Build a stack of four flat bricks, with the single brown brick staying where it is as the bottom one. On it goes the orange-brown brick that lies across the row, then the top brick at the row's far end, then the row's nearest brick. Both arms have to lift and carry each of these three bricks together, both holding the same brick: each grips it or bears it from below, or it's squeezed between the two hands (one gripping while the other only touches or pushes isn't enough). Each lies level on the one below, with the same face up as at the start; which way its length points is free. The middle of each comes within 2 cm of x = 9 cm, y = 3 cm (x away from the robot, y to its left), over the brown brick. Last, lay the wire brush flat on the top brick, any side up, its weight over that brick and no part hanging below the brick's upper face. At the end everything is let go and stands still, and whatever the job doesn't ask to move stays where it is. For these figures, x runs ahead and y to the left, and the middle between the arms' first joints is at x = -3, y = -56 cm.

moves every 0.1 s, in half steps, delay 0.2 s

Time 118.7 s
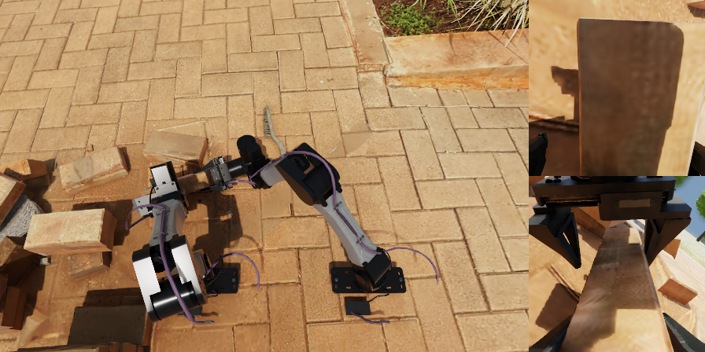C562 R444722362405509470470443577050 L423726355464579549471441575082

R505502493509496505490 L499506508
R505502493507496505490 L501502504500506500500
R505502493507496505490 L504500503500506500500
R505502493509496505490 L504500503
R505502493509496505490 L504502501
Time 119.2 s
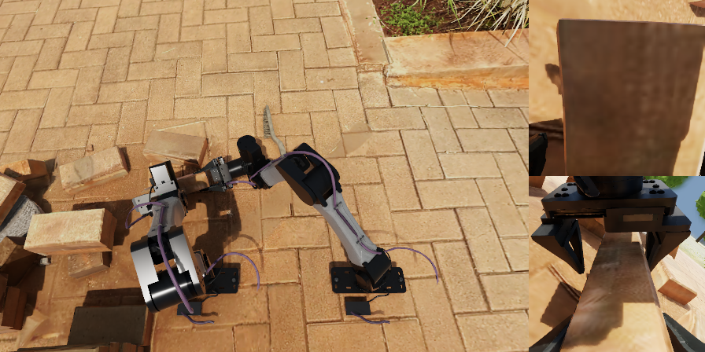C562 R444722362405509470470443577050 L422727356464579549471440575082

R505502493507496505490 L504500501
R505502493507496505490
R505502493507496505490
R505502493507496505490
R505502493507496505490
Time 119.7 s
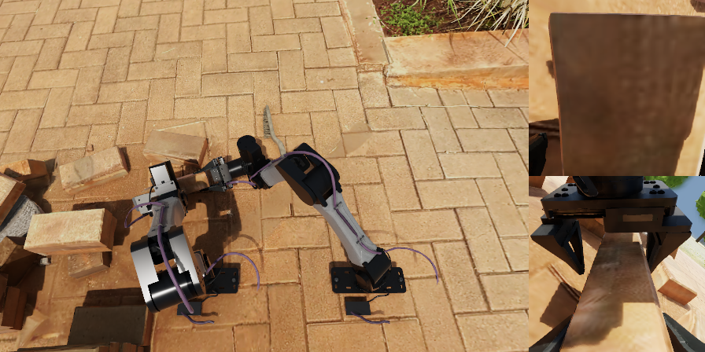C562 R444722362405509470470443577050 L423727357465579550473441576082

R505500493509496505490 L500498502500500500460
R505500493509496505490 L497498504502498500460
R503494490509496507490 L497492508504498501460
R499490490509494507490 L497494504502498500460
R497480490511494510490 L492478513508498503460
